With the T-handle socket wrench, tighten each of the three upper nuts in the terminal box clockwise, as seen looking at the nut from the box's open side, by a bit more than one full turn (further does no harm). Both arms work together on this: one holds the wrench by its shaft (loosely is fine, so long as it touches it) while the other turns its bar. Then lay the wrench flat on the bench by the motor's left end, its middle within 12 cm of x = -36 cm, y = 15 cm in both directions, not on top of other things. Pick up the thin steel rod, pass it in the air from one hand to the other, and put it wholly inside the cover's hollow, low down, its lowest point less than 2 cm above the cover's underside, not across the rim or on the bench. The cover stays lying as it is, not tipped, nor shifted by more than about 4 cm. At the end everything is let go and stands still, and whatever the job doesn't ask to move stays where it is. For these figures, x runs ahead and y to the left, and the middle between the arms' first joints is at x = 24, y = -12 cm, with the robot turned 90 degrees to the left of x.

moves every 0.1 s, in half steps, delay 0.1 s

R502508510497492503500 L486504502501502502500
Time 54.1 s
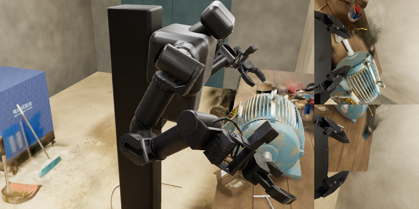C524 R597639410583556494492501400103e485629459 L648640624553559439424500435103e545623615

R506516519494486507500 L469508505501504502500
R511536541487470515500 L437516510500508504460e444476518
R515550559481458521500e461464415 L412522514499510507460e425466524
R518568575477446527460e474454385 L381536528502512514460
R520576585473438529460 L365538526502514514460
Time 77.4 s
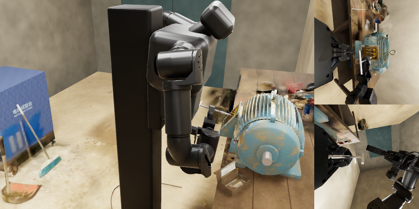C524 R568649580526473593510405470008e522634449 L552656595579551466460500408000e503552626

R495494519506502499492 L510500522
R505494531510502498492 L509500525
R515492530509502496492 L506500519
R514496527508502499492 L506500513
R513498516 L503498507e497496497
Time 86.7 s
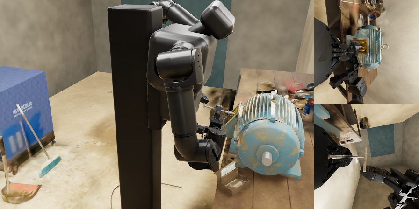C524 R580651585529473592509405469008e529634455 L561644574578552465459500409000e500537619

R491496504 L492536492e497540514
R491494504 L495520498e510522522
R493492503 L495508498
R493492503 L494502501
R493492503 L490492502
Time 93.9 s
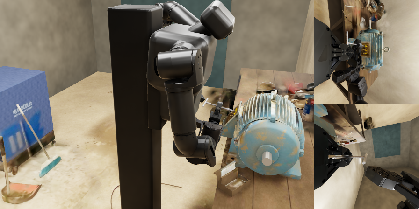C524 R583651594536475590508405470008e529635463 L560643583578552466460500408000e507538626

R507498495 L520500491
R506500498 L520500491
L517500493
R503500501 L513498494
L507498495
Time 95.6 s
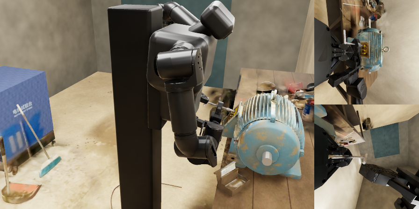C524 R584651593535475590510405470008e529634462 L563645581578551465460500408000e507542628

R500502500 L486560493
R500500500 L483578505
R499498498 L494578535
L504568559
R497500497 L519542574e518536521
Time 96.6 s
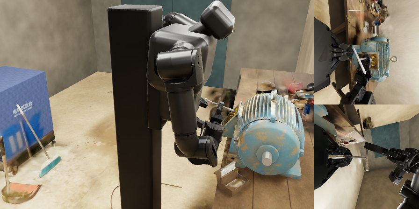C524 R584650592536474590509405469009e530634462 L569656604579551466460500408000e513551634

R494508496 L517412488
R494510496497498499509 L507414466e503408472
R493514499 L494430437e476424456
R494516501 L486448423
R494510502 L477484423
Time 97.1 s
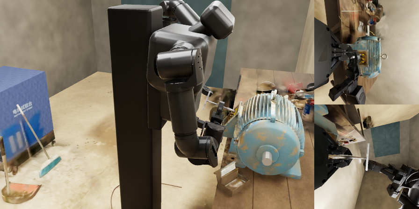C524 R585651592536475590508405470010e530634462 L570638593578551464459500409000e513536630

R495502504 L470512426
R495500504 L471542438
R495498504 L472564451e436566469
R495496504 L478582484e451582482
R494494502 L486588508
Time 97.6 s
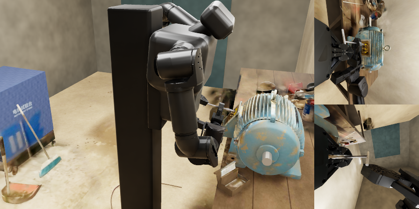C524 R585652592536476590508405471009e530634462 L561650579578552465459500409000e503543624

R494496501 L497580538
R493496499 L505568557
R492498497 L519542574
R492500497 L529518581
R491502495 L535484574e535482531
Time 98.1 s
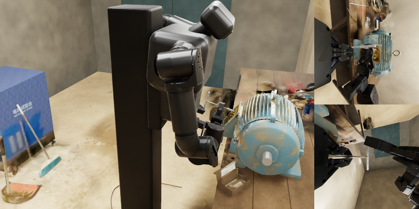C524 R585651592536475590508405470009e530634462 L563663595579551466461499408000e503555628

R491504493503500501500 L535460561e535458524
R492506492 L527448541
R491508495e507498491 L520450522
R492508497e509498492 L508470508
R489508500 L502486504
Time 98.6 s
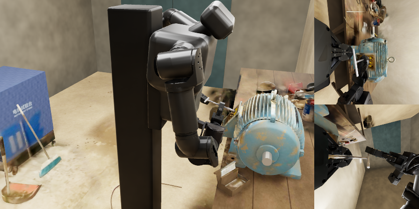C524 R585651591537473589508405468009e530634461 L570654603579551465460500408000e510549632

R491508500 L499496503
R491506500 L499500503
R491504500 L494508507
R491504500 L487516510
R491502500 L486516508
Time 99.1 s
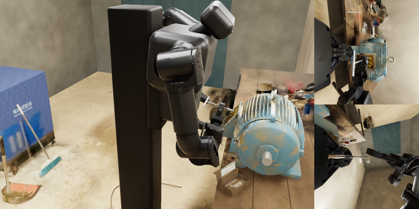C524 R585651591537474589508405469009e531634461 L568655605578551465459500409000e510549632

R491502500 L490514507
R491502500 L495508504
R492500501
R492500501
R494500501
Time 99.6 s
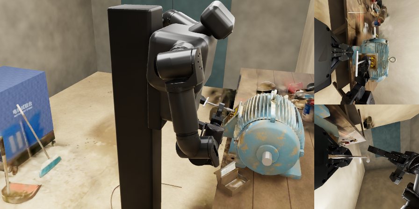C524 R585652591536474589508405469009e531634461 L567657605578551465460500408000e509551632

R494500501
R494500501
R494500501
R492500501
R494500501
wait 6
R500500500500500500490
hold
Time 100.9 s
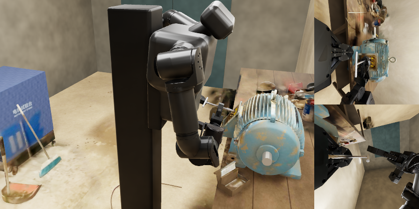C524 R584651591536474590508405469008e531634461 L567657605578551465460500408000e509551632

R503502501500500500492
R504502500498502501492
R509502500497504499492
R511502500
R509502500500504500492
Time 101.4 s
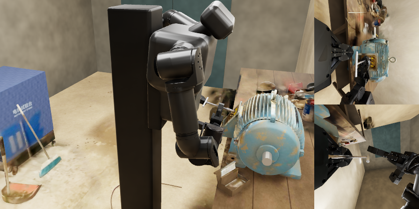C524 R584652591537474589508405470008e531634461 L567657605578551465460500408000e509551632

R511502500
R507502501
R506502499
R506502499
R506502499
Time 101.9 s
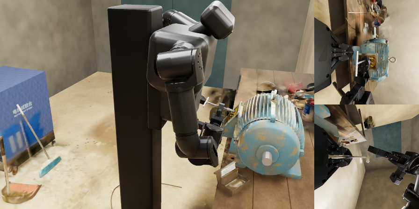C524 R585652591538474589507405469008e530634461 L567657605578551465460500408000e510550632

R506502499
R506502499
R504502500
R504502500
R504502500
R504502500
R504502500
R504502500
R504502498
R504500498498502501492 L500490504500500500490
R502500499497500503492 L498480510
R497498499498498505492 L492464521
R493496499498496505492 L486452528
R486496502 L480454520505500511530
R478494505 L477462508509498520530
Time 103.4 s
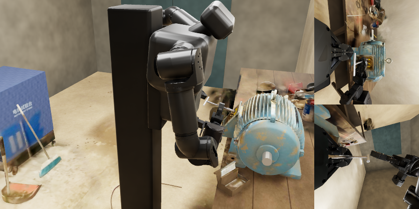C524 R585651592538477590511405471008e530634460 L565648610578553466461500408005e513541632

R466492508504498498492 L476470489512498528524
R459490511506496498492 L470480476513496536509
R461500510500496496492 L472490466513494534500e538406468
R467506510495498489492 L474500461511496530500e531426467
R473520508488498483492 L485514461510496522500
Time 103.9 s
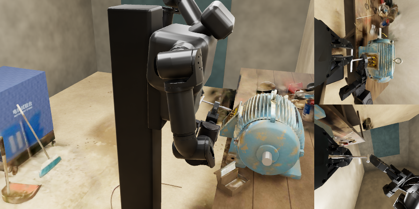C524 R578651594535476590506404472008e528635460 L559645604562575476464499407029e521523628

R476528506482496479492 L489526459508498518500
R484526503484498483492 L496532460504498514500
R490514502490498487492 L498534461502498510500
R490506502495498493492 L509532470
R496500500 L518530477499500503500
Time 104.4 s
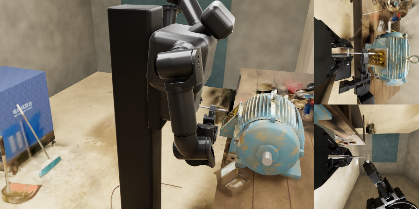C524 R575656595532482593494402483008e528635459 L557653595553583481466500406029e523521628

R494498501 L520530487
R494498501 L521526489e484528509
R494498501 L518518492e482522504
R496498500 L515512495
R496498500 L509506496501500497470
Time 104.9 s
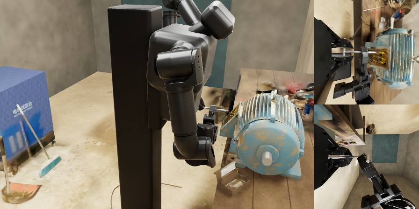C524 R575656595532482593494402483008e528635459 L560660594552583481466500406029e520526630

R496498500 L506502498499500498470
L502500499500500500480
L502500499500500500492
L502500499500500500492
L500500500500500500492
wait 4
R498500501502500499520
R498500501502500499520
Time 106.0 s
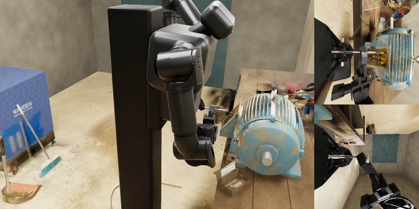C524 R575656595531482593494402483010e528634459 L561660593552583481466500406008e520527630

R498502496501500502517
R500508489499500503507
R493512468 L504500509
R487516451 L507500517
R486528438495502498500 L517500543
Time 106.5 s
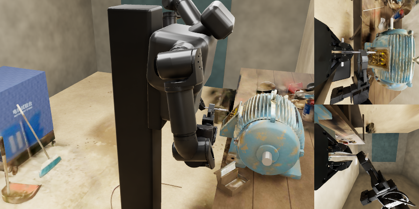C524 R572656590531481593494402482027e526634455 L562660595553583481467500406008e521527631

R484536433493502494500 L525502568
R488550438488504488500 L538510592
R494560446483504481500 L550518605e514508511
R496562451480506480500 L567536599502500499492e510532522
R497568449480506480500 L583550590
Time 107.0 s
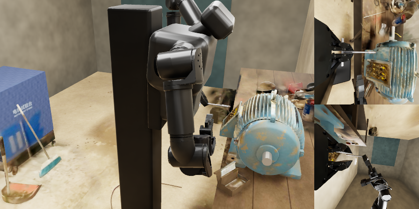C524 R569666576531486594480402492027e523633445 L572665618552584482469499405008e527531635

R493566455481506482500 L597566562500500496492
R495562459482506484500 L605580550501498497492
R496544471489504490500 L612582526
R498530481493502494500 L613580510498500496492e538600532
R500518491 L610576483e538598523
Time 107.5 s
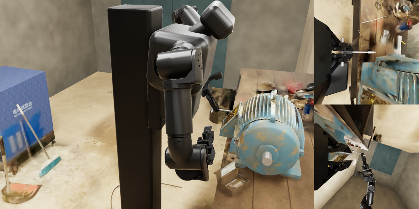C524 R568677568532492594466406503027e520632442 L595685631552584485471500404008e536550644

R501512493 L611572465
R500510496 L606568454498502494492
R500508496 L599566452
R500508496 L581558456
R502508495 L571550463e542566492
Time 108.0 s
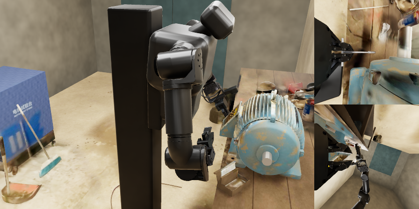C524 R568677568532492594466406504027e520632442 L617703623553583485472500404008e549570647

R502508495 L548538475e520552491
R502508495 L536524482
R503506497 L523514488
R502504499 L513508494
L507502497499500498516
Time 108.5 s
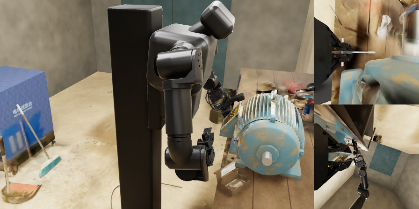C524 R567678568532493594467406504027e520632442 L623710620553583484471500404008e554579646

L504500498500500500516
L501500497500500500514
L501500497500500500506
hold
hold
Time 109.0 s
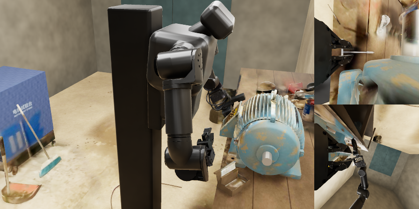C524 R567678568533493594467406504027e520632442 L624710620554583484471501404023e554579646

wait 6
L496492502
L493484503
L483470512501502502500
L476458519502506504500
L473454542508516508512
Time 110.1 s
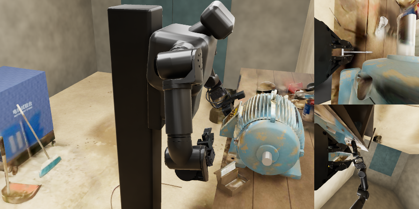C524 R568678568533493594467406504027e520632442 L623703620554583483469500405023e554573647

L471454565512524512512
L480460594519536518509
L486464613525546522500
L496476615529554522500
L499486607530558524500e532486499
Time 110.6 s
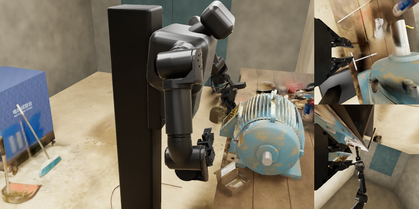C524 R568678568533493594467406504027e520632442 L619694641532593481436507424035e556561648

L501500591531562526500e547502497
L507508582530562524500
L505514561526556524500
L501514552522550521500
L502510534515534513500
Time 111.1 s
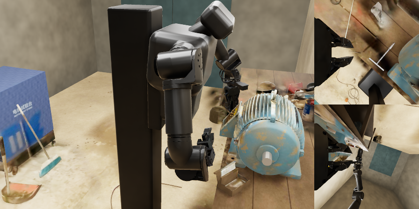C524 R568678568533493594467406504027e520632442 L619696660504600496405503470035e567561647

L499506522510520509500
L498502512504510505500
hold
hold
hold
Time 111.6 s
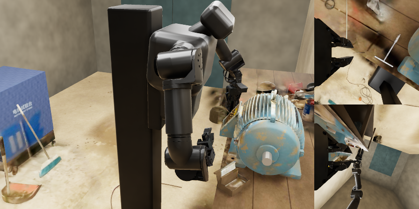C524 R568678568533493594467406504027e520632442 L619696663501600500402501479035e571562646

hold
hold
hold
hold
L499512498500498500486
L499524498500496500486
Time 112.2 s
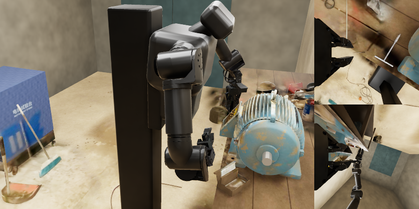C524 R568678568533493594467406504027e520632442 L619697663501600500402501478032e572563646

L495542498501496502490
L495554498501496502500
L494548496
L494536501
L496524502
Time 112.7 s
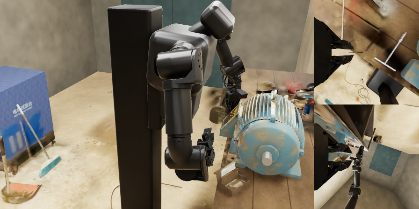C524 R568678568533493594467406504027e520632442 L619707662500600499403500475022e579568644

L496518502
L496512502
L496508502
L494504502503500501478
L494504502503500501478
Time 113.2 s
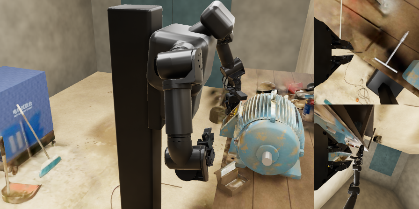C524 R568678568533493594467406504027e520632442 L620709662501600500403501474014e581570643

L489504500501500502486
L486504497
L486504497
L486504497
L484498498
L484490498
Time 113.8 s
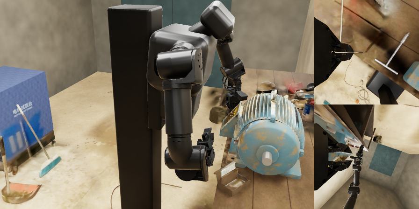C524 R568678568533493594467406504027e520632442 L619709662501600500403501475003e580569643

L486470504
L492454506
L492450506
L493452505
L497470503
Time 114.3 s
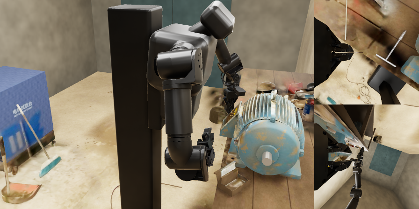C524 R568678568533493594467406504027e520632442 L615700664499600500403499475003e573564646

L499484503
L500494500
hold
hold
hold
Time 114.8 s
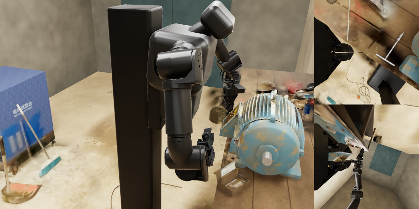C524 R568678568533493594467406504027e520632442 L614698664500600500403500475003e567561647

L492494486497494499498
L481488476497486497498
L461476451492474492498
L444468431489464490498
L424464411486454489498
L414462398485448487498
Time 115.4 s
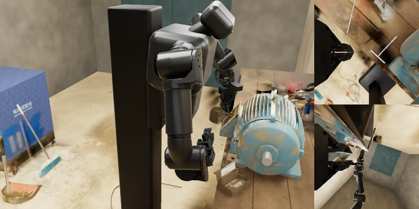C524 R568678568533493594467406504027e520632442 L603692650508600494414504449003e553555647

L406466388484446487498e368474481
L407470386484446487498e360486469
L417474379483448486498
L419478378485452487498
L420482376487460490498
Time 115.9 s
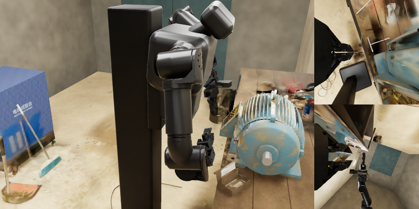C524 R568678568533493594467406504027e520632442 L581685622524597489446504416003e525549640

L425484369488468492498
L436486369491478495498e426512456
L442488368493486499498e439520461
L460490384495488498498
L466492401495492498498
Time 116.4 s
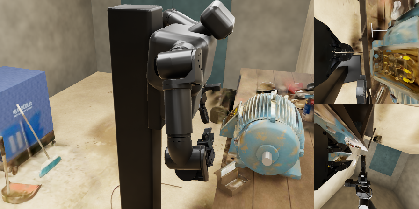C524 R568678568533493594467406504027e520632442 L565682591530595490463502407003e508551631

L478496433
L483498457
L494500481
L499500492
hold
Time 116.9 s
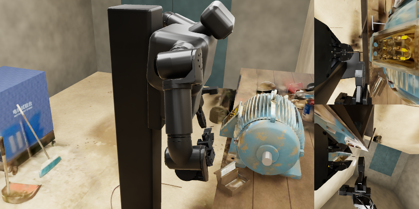C524 R568678568533493594467406504027e520632443 L562681582531594488464500407003e506554629

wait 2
R504500509500500500493
R507500521500500500493
R513498540500500500494
R518498551
R515496546
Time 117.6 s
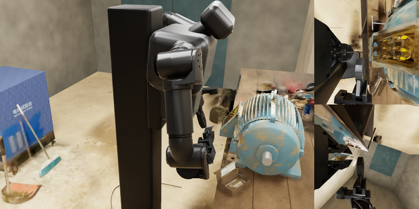C524 R570678575533493594467406505020e522633447 L562681582531594488464500407003e506554629

R511498535
R506502519
R502500510
R501502502498500501480
R501502502500500500480
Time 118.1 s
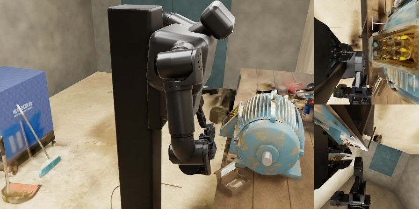C524 R572678579533493594467406505013e524634452 L562681582531594488464500407003e506554629

R500500500500500500487
hold
hold
hold
hold
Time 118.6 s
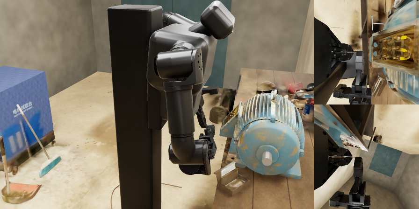C524 R572678580533493594467406505003e524634452 L562681582531594488464500407003e506553629

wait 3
L500500500500500500523
L500498500500500500523
R498500494 L498492501500500500518
R496500491497498499498 L496488502500500500507
R489502465487496499498 L494476511
R482502443478494499498 L491468519
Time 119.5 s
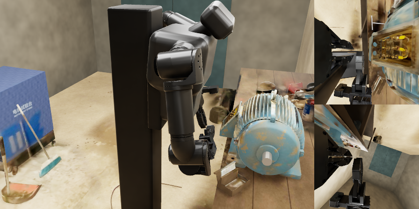C524 R571678577532497595467406509003e524631445 L562679581531594487464499407024e506549629

R470504406466488497498 L491464539e518428496
R461502386457484497498 L495462553e523420492
R471500369450484496498 L500470565
R477498366446482495498 L503476573
R497500364439480494498 L505484567
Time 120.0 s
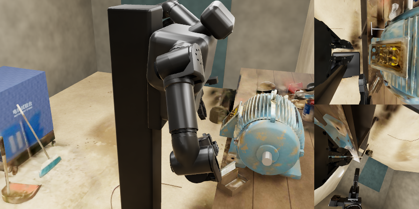C524 R562681548520537591463417542003e526618420 L563670592531594486464498407024e509535627

R513502364434480494498e528420429 L504488555
R535502369431478491498e551434458 L504494533
R552502373429476492498 L500496520
R572504390431476491498 L500498509
R584506407432476490498 L499500507
